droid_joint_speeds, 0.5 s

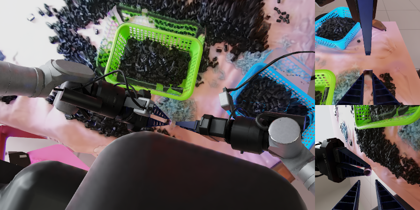R joints -26 -50 57 -88 -123 42 -102, 234 -32 183, 0 86 -50, 0 -50 -86, 28. L joints -45 51 -93 -86 2 -25 57, 233 14 163, 0 -89 -45, -100 0 0, 15. Camera 139 9 1035, 15 5 -99, 29 -96 0

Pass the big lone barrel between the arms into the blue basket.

[-0.06, 0.19, 0.07, 0.15, 0.06, -0.06, 0.01, 0.72, 0.00, 0.00, 0.00, 0.00, 0.00, 0.00, 0.00, 1.00]
